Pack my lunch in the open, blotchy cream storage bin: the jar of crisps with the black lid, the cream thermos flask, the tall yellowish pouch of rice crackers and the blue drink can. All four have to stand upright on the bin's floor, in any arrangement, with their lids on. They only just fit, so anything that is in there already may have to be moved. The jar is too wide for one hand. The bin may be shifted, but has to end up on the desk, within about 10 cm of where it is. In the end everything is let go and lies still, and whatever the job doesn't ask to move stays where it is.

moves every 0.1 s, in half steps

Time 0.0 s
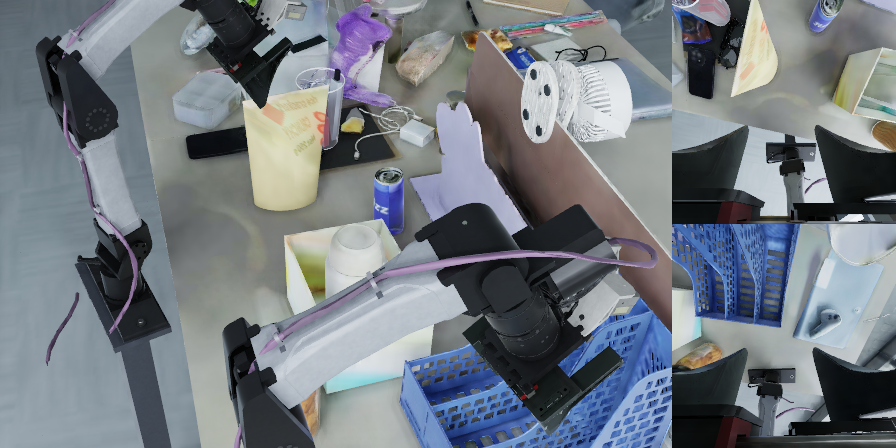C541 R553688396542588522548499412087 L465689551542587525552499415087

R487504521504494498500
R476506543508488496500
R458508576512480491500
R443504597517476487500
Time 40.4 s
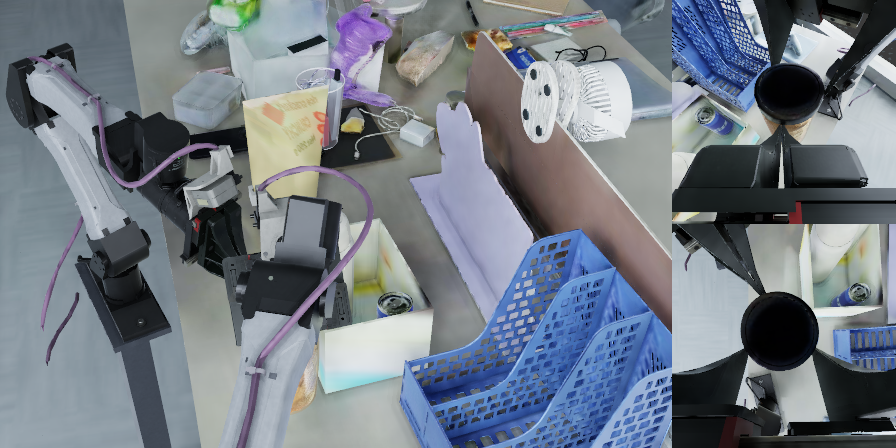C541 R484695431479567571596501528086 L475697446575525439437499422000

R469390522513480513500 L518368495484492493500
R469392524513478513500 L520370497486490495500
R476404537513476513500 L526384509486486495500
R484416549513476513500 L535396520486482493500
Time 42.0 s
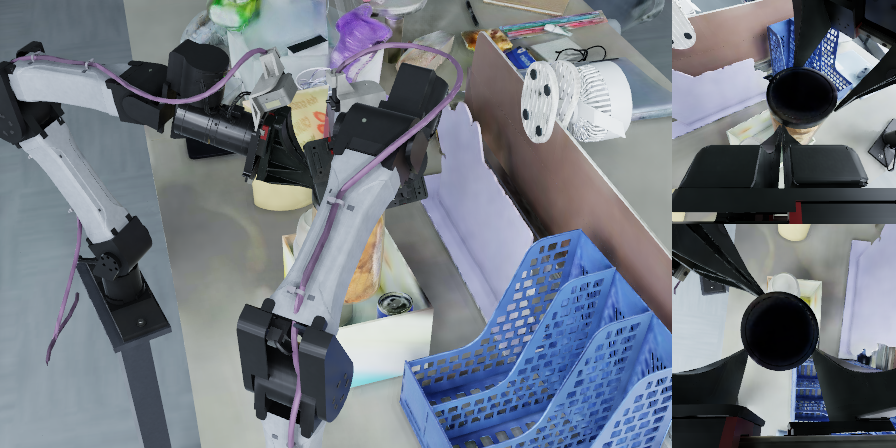C541 R506679465472567569592499539086 L496680479595523481481500402000

R450482536511468519500 L525458485483502489500
R439476523513470521500 L517454473483508489500
R433476513511472521500 L510454463483512489500
R432478511511472521500 L510454461483512489500
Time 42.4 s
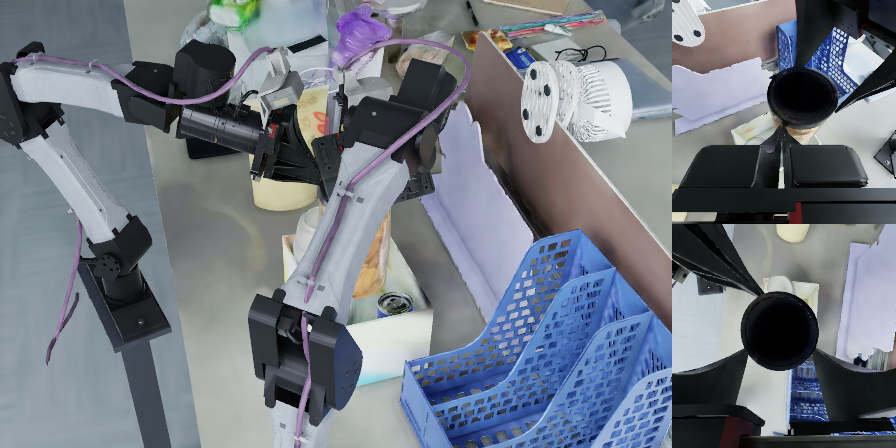C541 R508679467471567569592499540086 L497681481596523484484500401000

R432478511511474521500 L510454461483512489500
R432478511511474521500 L510454461483512489500
R430478511511474521500 L510456461483512489500
R430478511511474521500 L510456461483512489500
R428490509509476516500 L504474462484514491500
R426502506506480510500 L498492460486514493500
R424512504504480510500 L494502458486516493500
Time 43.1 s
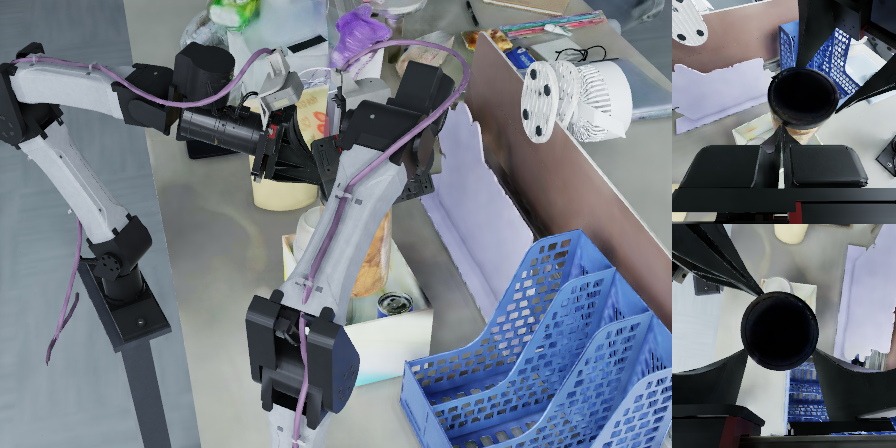C541 R508680468472566570592496540086 L497682482596523486485500401000

R424514500502482510500 L492504454484518495500
R426510500505482514500 L492500452484518493500
R428506497505482514500 L492496450484520493500
R426506498505480516500 L490494448484520493500
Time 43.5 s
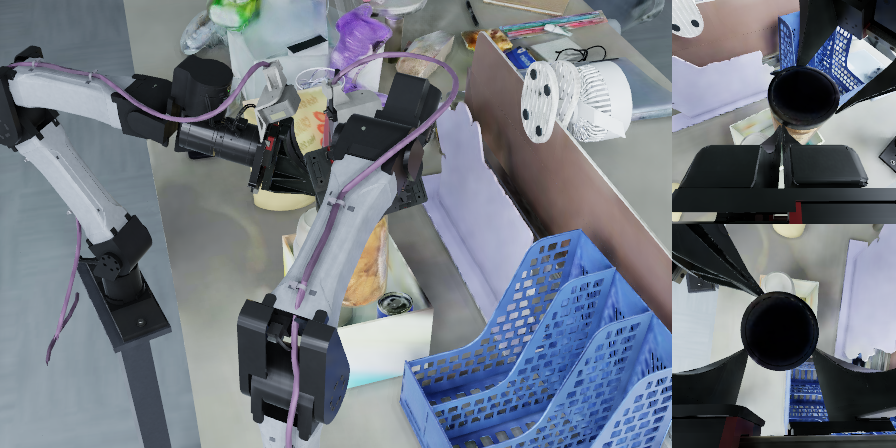C541 R506684468475567569592494539086 L496687482596523485485499401000

R426508500505480516500 L488494449484520493500
R428510499507480516500 L490496448484518493500
R430514501507480516500 L492498450486518493500
R434514501505480516500 L494500450484518493500
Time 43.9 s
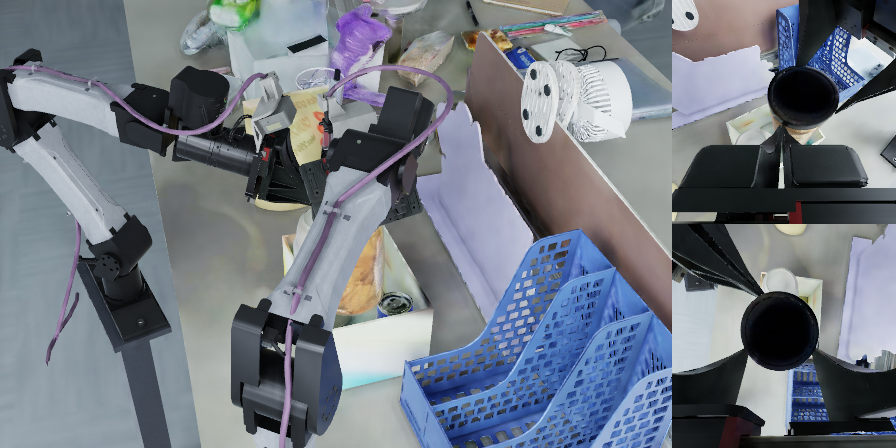C541 R505689468475567570592494539085 L495691482596522485484499401000

R436516501505480516500 L496500450484518493500
R436506503505480516500 L496492450484518495500
R436496501507480516500 L498480450486518495500
R436486503507480516500 L498472450486518493500
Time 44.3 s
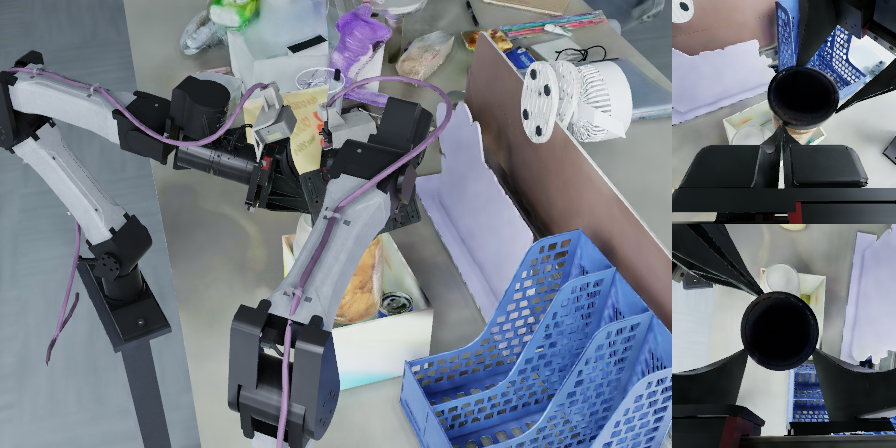C541 R505692468474568569592495539085 L495694482596523484484499401000

R436486503507480516500 L498470450486518493500
R436486503507480516500 L498470452486518493500
R436486503507480516500 L498470452486518493500
R436486503507480516500 L498470450486518493500
R436486503507480516500 L498470450486518493500
R430482505505476524500 L494466452486518493500
R422476508504472532500 L490462452486518495500
R420486508502472534500 L488472451486518495500
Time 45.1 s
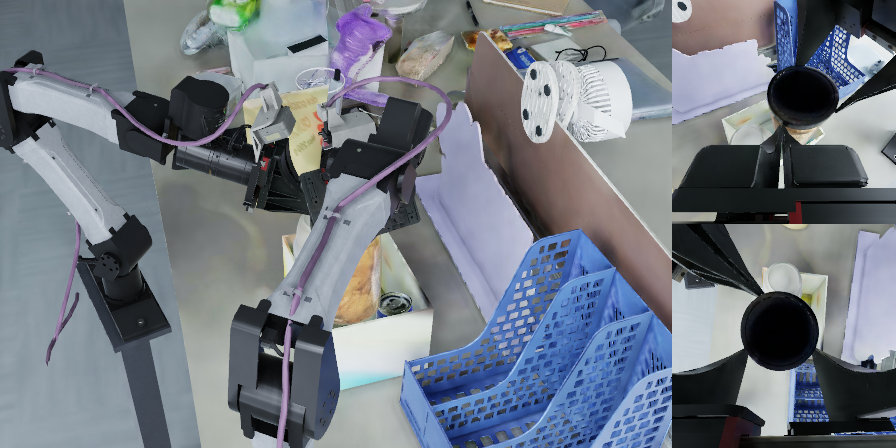C541 R504692468473568568592496540085 L494694481596523484484499401000

R422498508502472536500 L490478454486518495500
R424494504508474532500 L496486452486518493500
R422490502511474529500 L496492452486520493500
R422500500509474528500 L496500448486522495500
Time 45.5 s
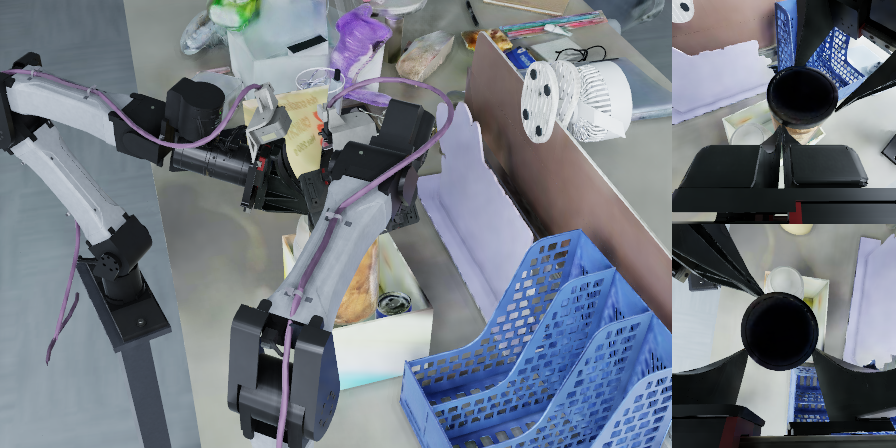C541 R504692468471566570591496541085 L493694482596521484484498401000

R424508498507476528500 L497508446488524497500
R424506498503476528500 L497506446488524499500
R426506498501476528500 L497502446488522499500
R428504497499476528500 L497498448490522500500
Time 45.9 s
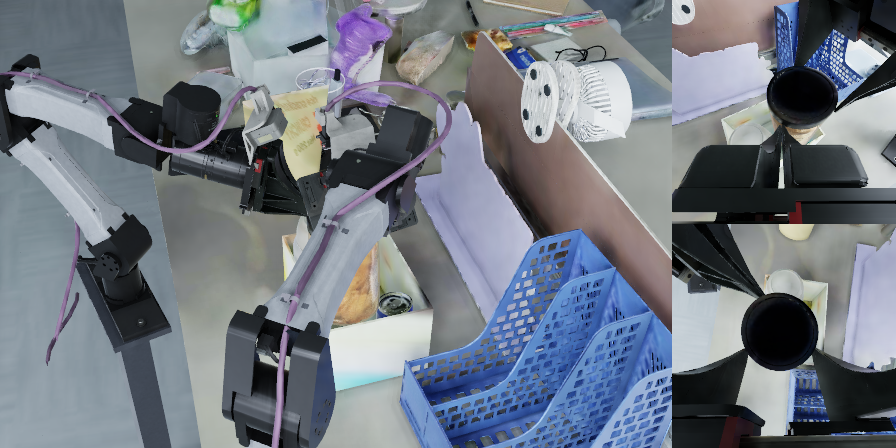C541 R503692468471564572591495541085 L493695482597519483484498401000

R428504497499476528500 L499498448490522500500
R428506497497476528500 L499496448490522500500
R428504497499476528500 L499496448490522500500
R428504497499476528500 L499496448490522500500
R428504497499476528500 L499496448490522500500
R430500503497478526500 L502486450490522500500
R434494507495480526500 L504476452490522502500
R438484509497480524500 L504466452490522500500
R442474511501482524500 L506458454490522498500
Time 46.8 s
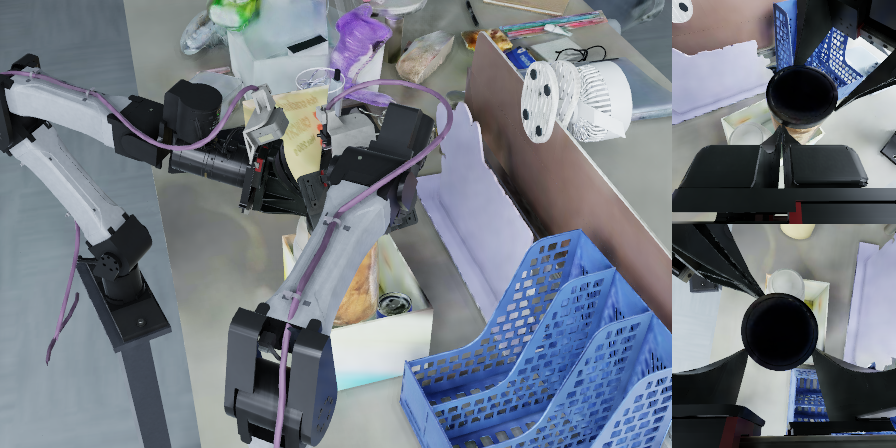C541 R503692468470564570591496542085 L493695482596521483483498401000

R442468511503482526500 L508450454490522496500
R440462509505480530500 L508444454490522492500
R440462509506480532500 L508444454490520492500
R438462509506480534500 L506446454490520492500
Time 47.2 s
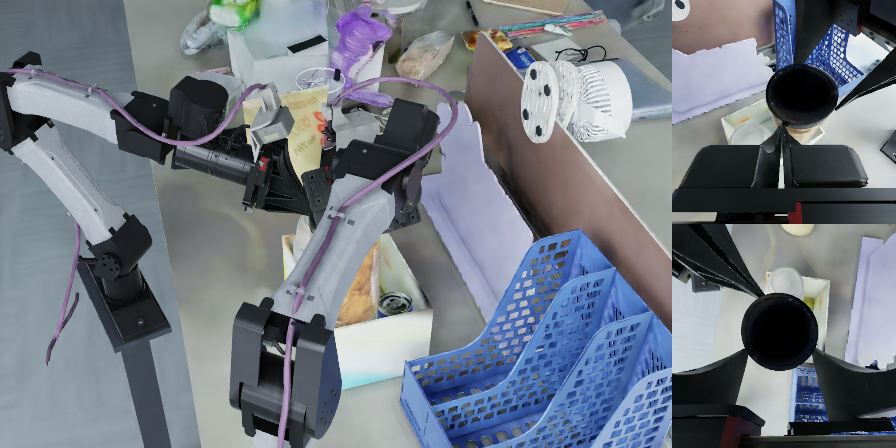C541 R504691468470566569591499541085 L494694482596524483483498402000

R438464511508480534500 L506450454490520492500
R438464511508480536500 L506450456490520492500
R436466509508480534500 L506452454490520492500
R434466509508480532500 L504452454490520492500
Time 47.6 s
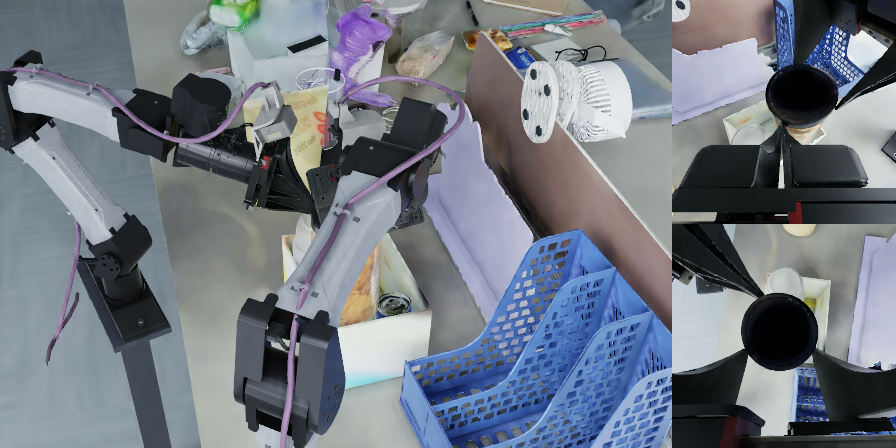C541 R505691468468565569591502541085 L494694482595525483483499401000

R434466509507480530500 L504454454488520493500
R434466509507480530500 L504454454488520491500
R434466507509480530500 L504454454488520491500
R434466507509480530500 L504454452488520491500
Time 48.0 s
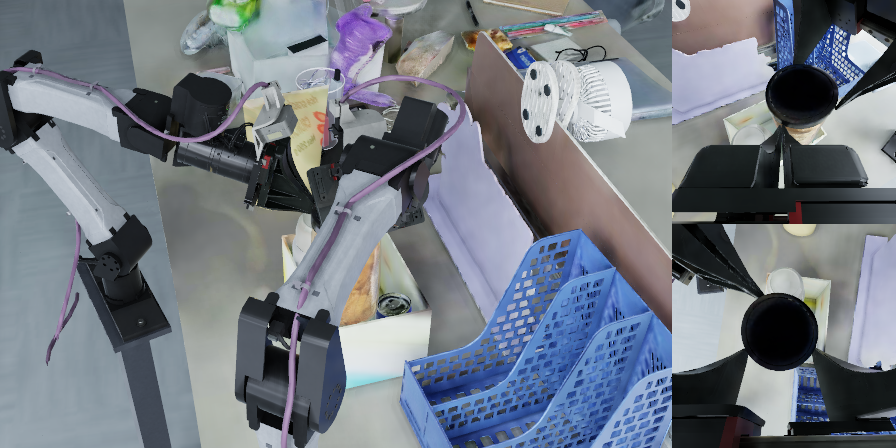C541 R505691469467565568591502541085 L494694482595525483483499401000

R432466507509480530500 L504454452488520491500
R432468507509480530500 L504454454488520491500
R432466501511482529500 L504450454488520491500
R430464497515482529500 L504446452488522491500
R430466495518482531500 L504442454487520489500
R430466493517482529500 L504438452487522489500
R430466493515480529500 L504438452485522489500
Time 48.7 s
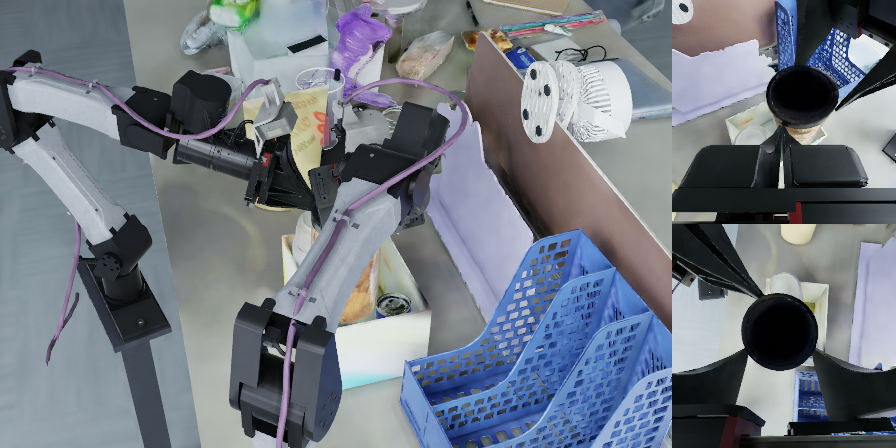C541 R505690469467561572592502540085 L494693482596524484483500401000

R430468493515480529500 L504438452485522489500
R430478493513480527500 L502458452485520489500
R430486493511480527500 L502476452488520491500
R430494495509478526500 L502484452488520491500
